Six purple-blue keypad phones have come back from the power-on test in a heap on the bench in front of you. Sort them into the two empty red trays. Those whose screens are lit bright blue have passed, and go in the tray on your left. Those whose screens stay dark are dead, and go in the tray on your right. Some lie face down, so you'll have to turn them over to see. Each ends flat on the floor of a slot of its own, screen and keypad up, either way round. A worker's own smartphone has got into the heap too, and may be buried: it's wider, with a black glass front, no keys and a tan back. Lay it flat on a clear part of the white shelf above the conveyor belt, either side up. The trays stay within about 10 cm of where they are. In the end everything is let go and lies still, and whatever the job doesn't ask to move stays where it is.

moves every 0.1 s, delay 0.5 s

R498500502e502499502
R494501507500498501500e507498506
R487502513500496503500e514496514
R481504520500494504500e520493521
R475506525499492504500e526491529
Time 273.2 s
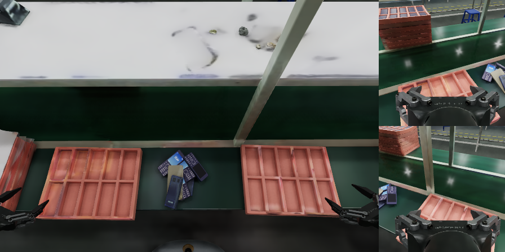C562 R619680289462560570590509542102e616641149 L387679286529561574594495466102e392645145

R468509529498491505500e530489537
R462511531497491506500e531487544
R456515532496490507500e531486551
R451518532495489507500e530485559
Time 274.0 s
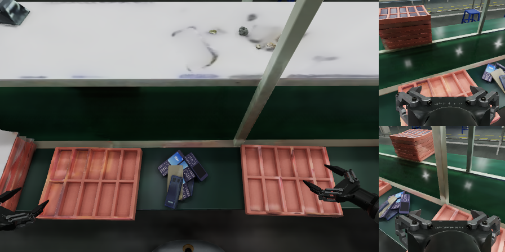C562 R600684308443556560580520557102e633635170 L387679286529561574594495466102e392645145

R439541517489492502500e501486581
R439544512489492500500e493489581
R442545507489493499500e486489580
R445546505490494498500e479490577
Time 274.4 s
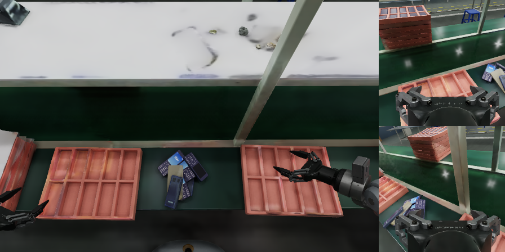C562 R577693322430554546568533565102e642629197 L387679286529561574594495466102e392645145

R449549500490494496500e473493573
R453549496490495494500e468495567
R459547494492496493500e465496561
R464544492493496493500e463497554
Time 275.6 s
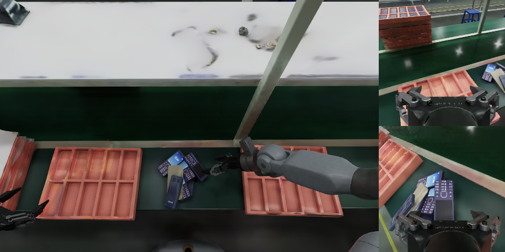C562 R522742326431572509561550562102e619621273 L387679286529561574594495466102e392645145

R502502500
R501502499
R501502499
R501502499
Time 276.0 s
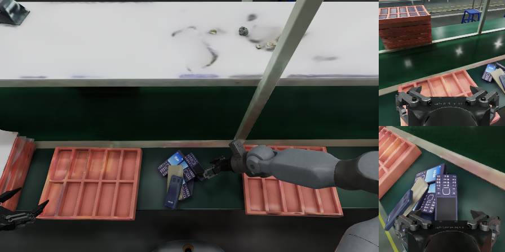C562 R519746325434575508562548562102e613621278 L387679286529561574594495466102e392645145

hold
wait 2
R499501501500500500469
R497502501500500500469
R496503502500500500477
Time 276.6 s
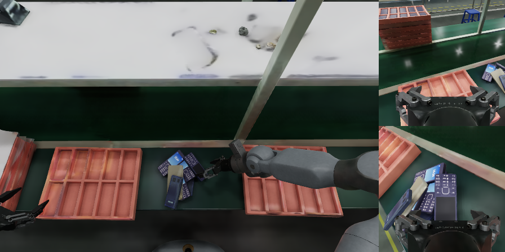C562 R519746325434575508562548562102e613621279 L387679286529561574594495466102e392645145

R495502502500500500493
R495501503
R496501502e492496505
R496501502e491496506
R497502502
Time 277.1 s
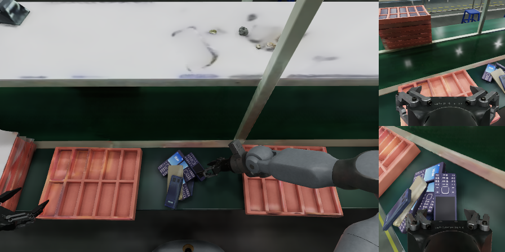C562 R518748325434575507562548562073e612622280 L387679286529561574594495466102e392645145

R496502503
R496502502
R495502501
R496501502
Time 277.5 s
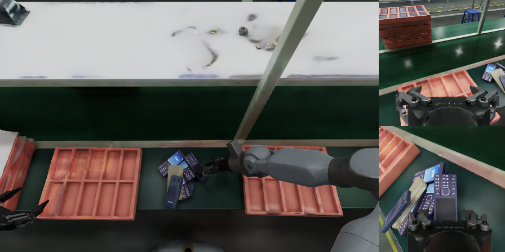C562 R517749326434575507562548562072e610622281 L387679286529561574594495466102e392645145

R496501502e492497505
R496502503e491496506
R496502502
R497502502
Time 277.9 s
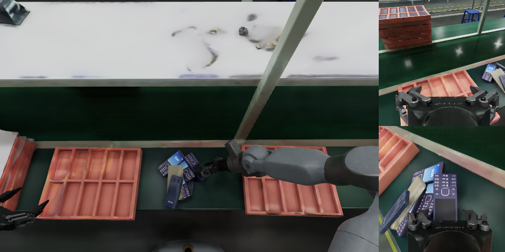C562 R516750326435575507562548562072e607622283 L387679286529561574594495466102e392645145

R496503501
R497502501
R497500501500501501460
R498499502500501501460e496497502
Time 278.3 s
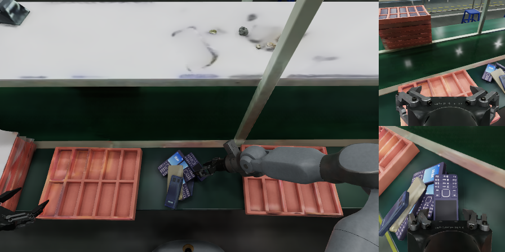C562 R514751327434575507562548562072e605622284 L387679286529561574594495466102e392645145

R499499501500500500460e496496502
R499499499501499500460
R499499500501499500460
R499499500500500500460
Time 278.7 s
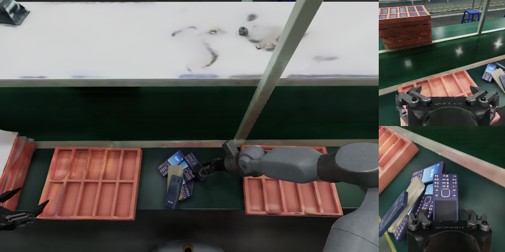C562 R514752327434575507562548562062e604622285 L387679286529561574594495466102e392645145

hold
hold
hold
hold
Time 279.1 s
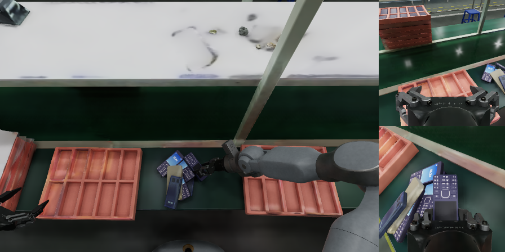C562 R514752327434575508562548562054e604622285 L387679286529561574594495466102e392645145

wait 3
R504480501
R508459502
R507447504
R504447501
R501469499
R500489501
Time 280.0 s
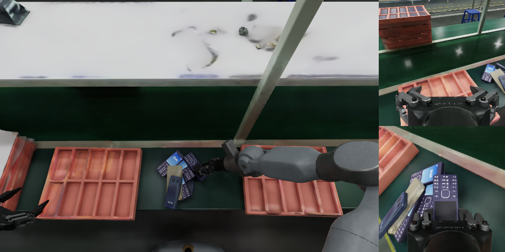C562 R514750326435575507562548562054e605618284 L387679286529561574594495466102e392645145

hold
hold
hold
R505503499500502499490e501498499
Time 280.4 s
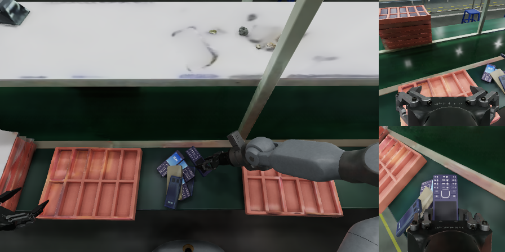C562 R516731328434575508562548562054e610609279 L387679286529561574594495466102e392645145

R518508497499508496490e502492496
R537515492498515491490e504484492
R556521484497521486490e505477489
R574523472495525482490e505473486
R588522459493527479490e506472483
R593517449491528478490e506473482
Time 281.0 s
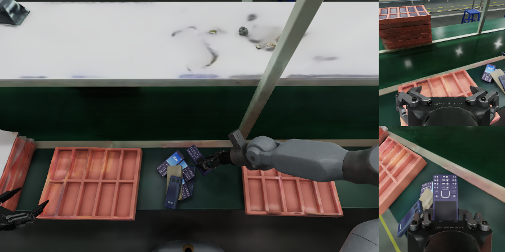C562 R519733327437577511567547558054e610605277 L387679286529561574594495466102e392645145

R586510442491526479490e505477483
R569503446492520483490e504481486
R542500462494512490490e502488491
R517499485498504496490e501495496
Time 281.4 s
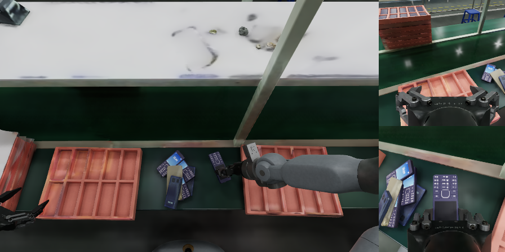C562 R548741317464590524592530526054e612597273 L387679286529561574594495466102e392645145

R503499498
hold
hold
hold
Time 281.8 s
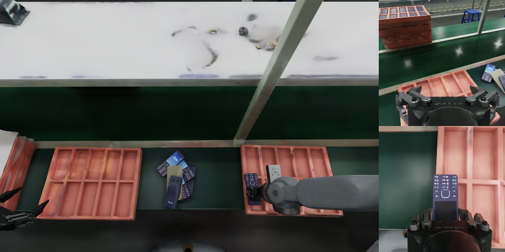C562 R576743294494598518600507494054e613590268 L387679286529561574594495466102e392645145

R502504499
R503508498501501500490
R503511497
R502511498
R501508502e505511501
R499506504e506509500
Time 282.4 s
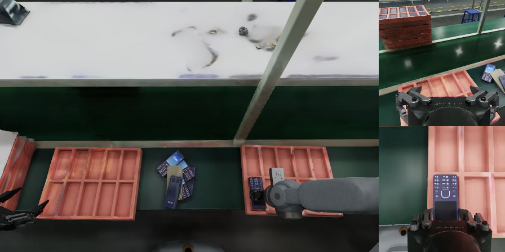C562 R577743294494598519600507494054e614590268 L387679286529561574594495466102e392645145

R499503503
hold
R500500500500500500514
R500500500500500500510
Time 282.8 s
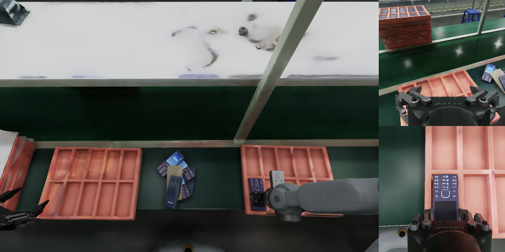C562 R577747293494598519600507494054e614592268 L387679286529561574594495466102e392645145

R500500500500500500509
R500500500
R500501500
hold
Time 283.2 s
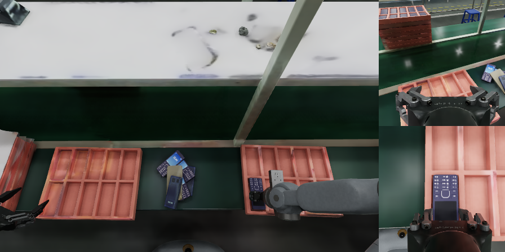C562 R577747294494598519600507493054e615594268 L387679286529561574594495466102e392645145

hold
hold
hold
R499491499500500500508
